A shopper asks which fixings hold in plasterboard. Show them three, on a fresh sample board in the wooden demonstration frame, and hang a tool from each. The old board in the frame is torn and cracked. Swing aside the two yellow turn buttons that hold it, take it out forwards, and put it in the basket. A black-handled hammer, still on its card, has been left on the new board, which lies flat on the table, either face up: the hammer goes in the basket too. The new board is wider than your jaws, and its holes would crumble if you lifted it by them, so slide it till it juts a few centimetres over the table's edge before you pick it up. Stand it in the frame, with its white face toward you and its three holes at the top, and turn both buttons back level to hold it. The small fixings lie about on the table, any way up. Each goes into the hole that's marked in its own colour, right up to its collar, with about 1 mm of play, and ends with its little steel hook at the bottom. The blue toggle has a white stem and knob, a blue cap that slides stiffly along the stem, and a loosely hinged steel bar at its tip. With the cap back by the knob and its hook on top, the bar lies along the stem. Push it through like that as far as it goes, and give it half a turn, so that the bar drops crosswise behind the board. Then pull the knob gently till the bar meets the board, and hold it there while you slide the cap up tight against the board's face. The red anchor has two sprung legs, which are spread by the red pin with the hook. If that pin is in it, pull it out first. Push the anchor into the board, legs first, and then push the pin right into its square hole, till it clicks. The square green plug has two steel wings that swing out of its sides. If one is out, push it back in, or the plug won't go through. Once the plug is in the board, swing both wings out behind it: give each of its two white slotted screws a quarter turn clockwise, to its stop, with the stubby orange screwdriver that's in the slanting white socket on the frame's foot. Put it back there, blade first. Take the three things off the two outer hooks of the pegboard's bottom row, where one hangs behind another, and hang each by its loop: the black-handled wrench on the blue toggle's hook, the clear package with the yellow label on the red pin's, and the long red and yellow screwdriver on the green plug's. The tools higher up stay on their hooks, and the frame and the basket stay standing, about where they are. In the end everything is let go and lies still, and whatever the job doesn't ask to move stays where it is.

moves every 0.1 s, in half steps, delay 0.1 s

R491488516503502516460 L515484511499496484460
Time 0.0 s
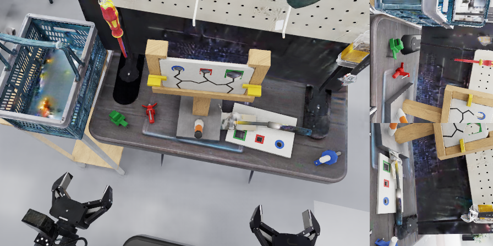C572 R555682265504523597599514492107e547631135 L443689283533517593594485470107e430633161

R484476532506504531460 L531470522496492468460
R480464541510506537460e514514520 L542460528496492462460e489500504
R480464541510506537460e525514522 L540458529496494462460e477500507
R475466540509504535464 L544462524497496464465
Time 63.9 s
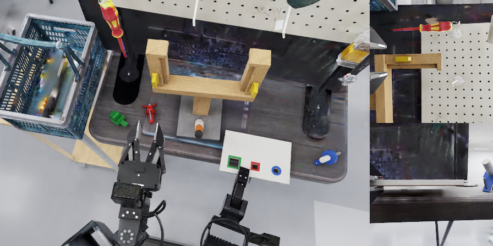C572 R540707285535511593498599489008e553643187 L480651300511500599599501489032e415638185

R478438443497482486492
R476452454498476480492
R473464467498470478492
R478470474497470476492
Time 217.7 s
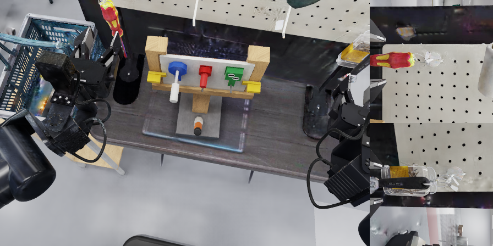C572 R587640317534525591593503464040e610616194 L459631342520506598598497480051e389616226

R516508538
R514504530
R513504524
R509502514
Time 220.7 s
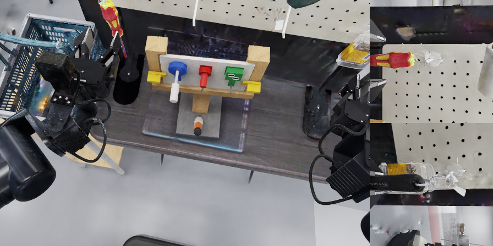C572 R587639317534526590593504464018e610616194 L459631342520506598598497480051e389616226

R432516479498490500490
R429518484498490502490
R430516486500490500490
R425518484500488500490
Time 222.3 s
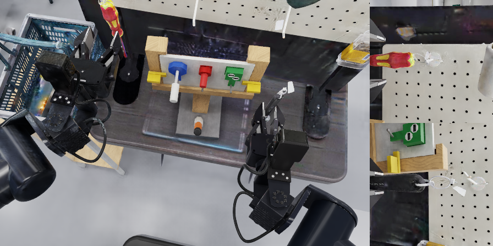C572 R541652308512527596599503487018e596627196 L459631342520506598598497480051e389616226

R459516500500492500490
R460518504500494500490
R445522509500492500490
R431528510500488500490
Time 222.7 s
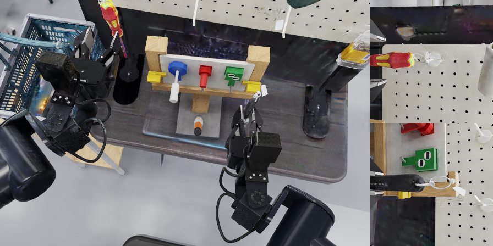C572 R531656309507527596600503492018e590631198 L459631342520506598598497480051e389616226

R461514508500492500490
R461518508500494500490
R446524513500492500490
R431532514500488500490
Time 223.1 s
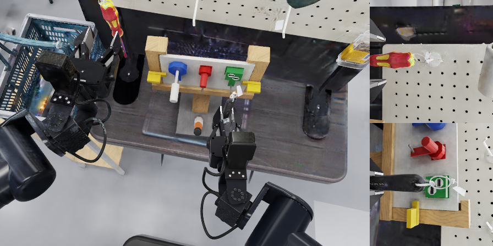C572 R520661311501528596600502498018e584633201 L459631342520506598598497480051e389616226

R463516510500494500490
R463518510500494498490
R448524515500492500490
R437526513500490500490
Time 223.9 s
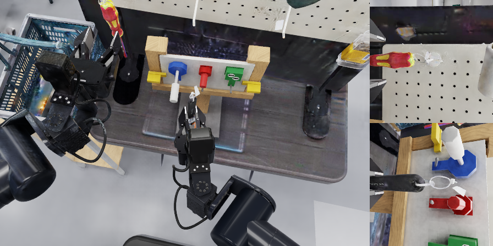C572 R503670314491529595600502509018e571635207 L459631342520506598598497480051e389616226

R473508508500494500490
R481506506
R483504506
R484504503502496500490e495492517
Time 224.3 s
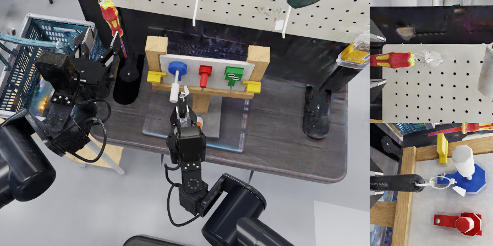C572 R497673316489529595599502511018e566635209 L459631342520506598598497480051e389616226

R484502503e500490518
R489504504
R487504505
R491500504
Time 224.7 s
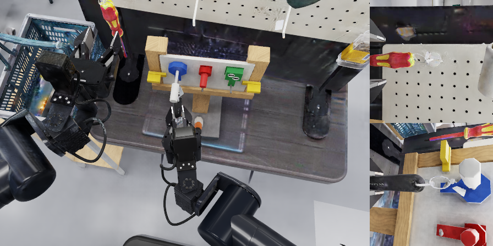C572 R495674316488529595599501512018e565634211 L459631342520506598598497480051e389616226

R496498503
hold
R498496500
R496496501
R496496501
R496496501
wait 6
R504498509
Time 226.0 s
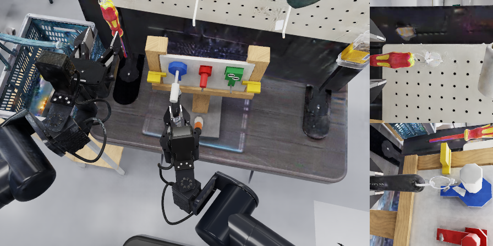C572 R494674317487528595599501513018e564634212 L459631342520506598598497480051e389616226

R506496521
R508498527
R507502525
R505502515
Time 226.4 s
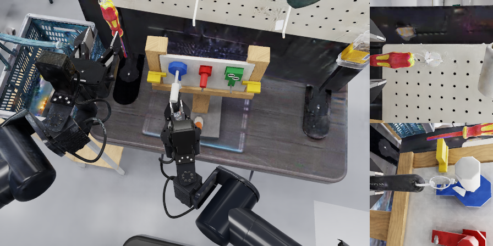C572 R494674320487528595599501513018e563633213 L459631342520506598598497480051e389616226

R505504513
R503506514e497490517
R505506513e500490518
R504510509
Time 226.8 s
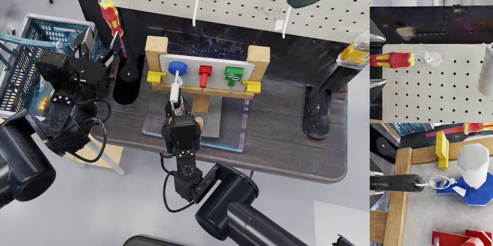C572 R494675323487528595599502513018e562633215 L459631342520506598598497480051e389616226

R503514504
R502514500
R500508500
R500506498
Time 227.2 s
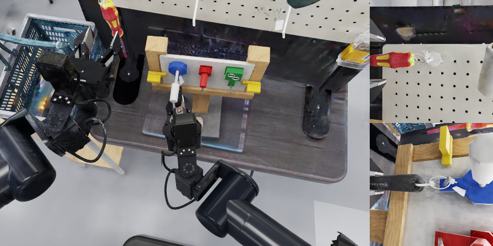C572 R495676324487528595599501513018e561632217 L459631342520506598598497480051e389616226

R500504498
R502504498
R502504498
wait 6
R500500500500500500514
R500500500500500500510
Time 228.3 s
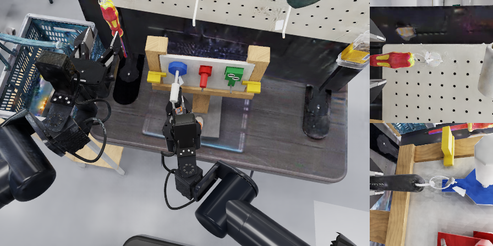C572 R495677324487528595599502513019e561632216 L459631342520506598598497480051e389616226

R500500500500500500507
hold
hold
hold
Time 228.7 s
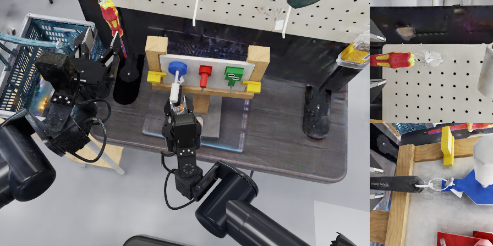C572 R495677324487528595599502513027e561632216 L459631342520506598598497480051e389616226

R504492471
R509484443
R508486441
R536470456502504502540
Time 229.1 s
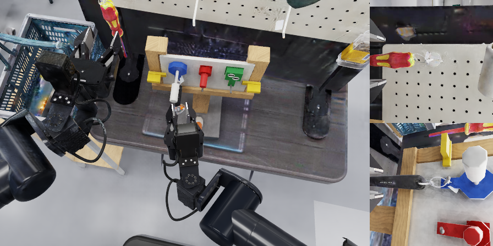C572 R496674317488528595599501512027e567633213 L459631342520506598598497480051e389616226

R569454466504508501540
R576458481506508501540
R566460493506508501525
R564464495504510501513
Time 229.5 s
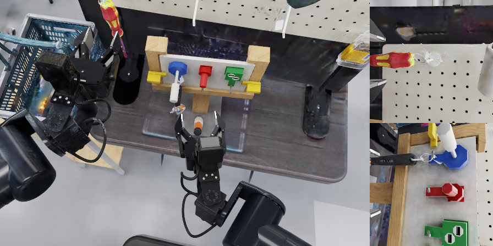C572 R509667311492524597600501508074e579632208 L459631342520506598598497480051e389616226

R542476498502506502500
R543478500502506502500
R555470497502508502500
R567464499504510501500
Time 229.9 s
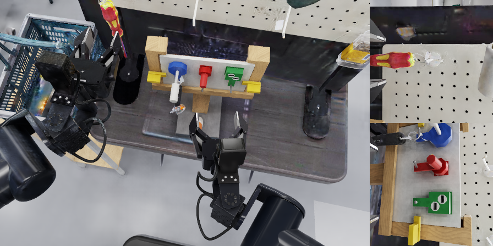C572 R519661310497522597600502503082e586630205 L459631342520506598598497480051e389616226

R541476500504506501500
R543478500502506502500
R557472499504506501500
R570466504506508501500
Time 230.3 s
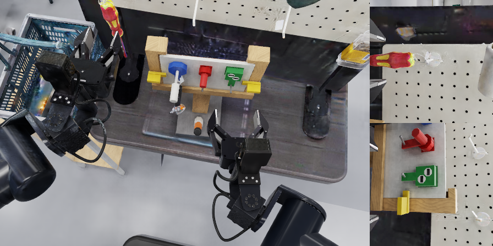C572 R527656310500520598600503499082e592628203 L459631342520506598598497480051e389616226

R541480502502506502500
R542480506502506502500
R557476509504508501500
R572472512504510501500
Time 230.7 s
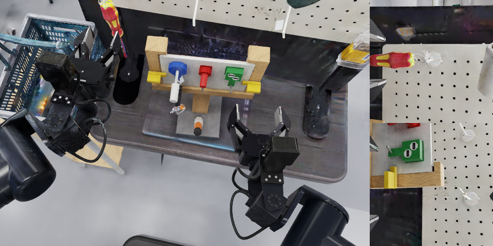C572 R540650311505516599600504494082e598624200 L459631342520506598598497480051e389616226

R544482507502506502500
R545482511504506499500
R556478515504506501500
R571474520504508501500
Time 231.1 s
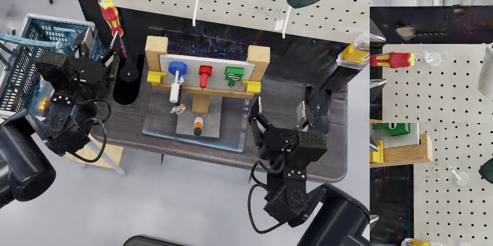C572 R548647312509514599599504490082e602622198 L459631342520506598598497480051e389616226

R548482515502506500500
R546484517504506499500
R558482523504508501500e507494494
R573478526504510501500
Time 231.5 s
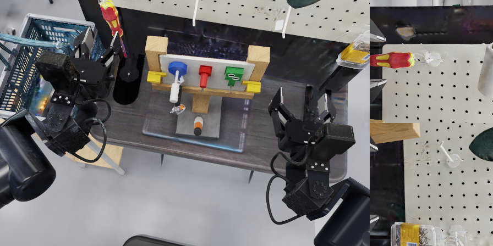C572 R561642316513511598599505486082e606618197 L459631342520506598598497480051e389616226

R548488515502506502500
R548488515502506500500
R559484521504508501500
R570478525506510501500
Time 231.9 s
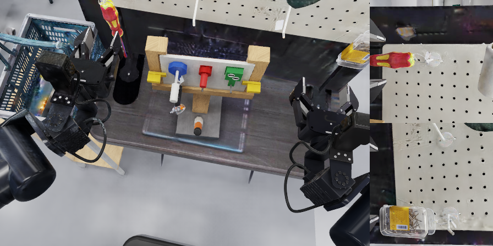C572 R571639320518509598598506482082e608617196 L459631342520506598598497480051e389616226

R548486517504506499500
R540486514502506500500
R538488515
R537486513502504500500
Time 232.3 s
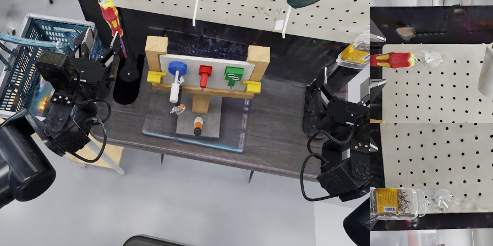C572 R581637323522507597597507478082e609615196 L459631342520506598598497480051e389616226

R533488510502506500500
R524490509
R520492508502502502500
R520494506
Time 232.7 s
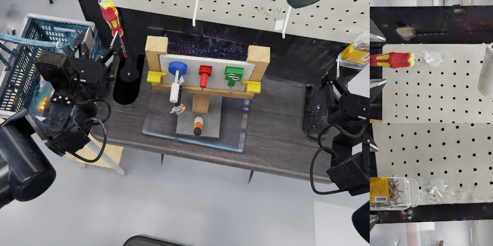C572 R585635325524506597597507476082e610614197 L459631342520506598598497480051e389616226

R520496506502504500500
R520494506
R516492507
R511494506
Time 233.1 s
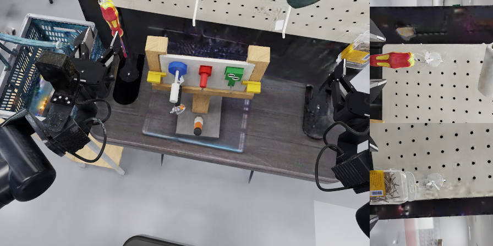C572 R588634326525505597597507475082e610614197 L459631342520506598598497480051e389616226

R509496502
R506498501
R504496501
R504496501
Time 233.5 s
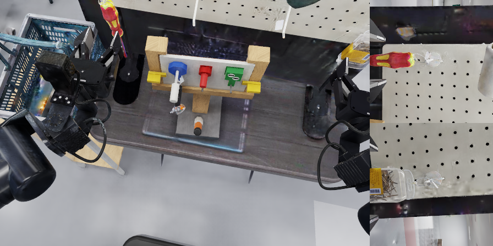C572 R590634326525505597596507475082e610614197 L459631342520506598598497480051e390616227

R504498501
R502498502
hold
hold
R502498502
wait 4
R507500517502496498500 L506500529
R512500530503490495500 L510500551500498500500
R514498530505490495500 L513494554
R509498514 L510492531
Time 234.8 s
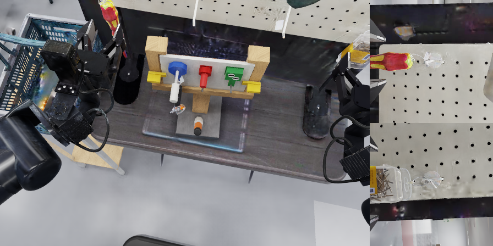C572 R591634329521504598597506479082e610614198 L459632347520506598598498480051e392618229

R505500513 L507496525
R502500518 L506502527
R503500516 L507500523
R503500516 L504498511
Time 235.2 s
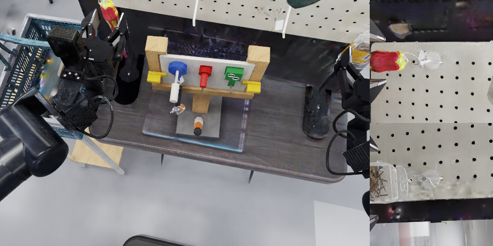C572 R592634333519502598598506481082e608614201 L461631354519506598598497481051e397620233

R504500518
R503500516
R503500514
R503500514
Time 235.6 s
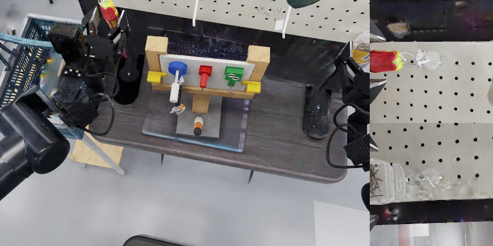C572 R593634336519502598598505481082e607614203 L461631355519506598598497481051e397620234

R503500514
R502500512
R500500508
hold
